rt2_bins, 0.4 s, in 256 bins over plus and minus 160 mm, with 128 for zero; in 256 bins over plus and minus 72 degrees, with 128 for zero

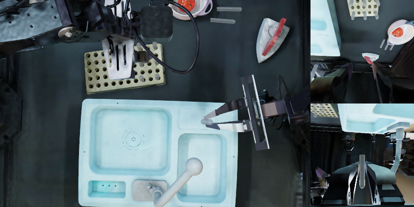R -7 -116 227, -21 93 -31, -97 -22 -1, 9. L 141 18 274, 3 -51 -86, 100 6 0, 31. Camera 3 1 875, 4 0 -100, 1 -100 0

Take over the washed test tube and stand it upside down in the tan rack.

0 202 159 125 126 128 111 255 128 122 125 128 128 128 120
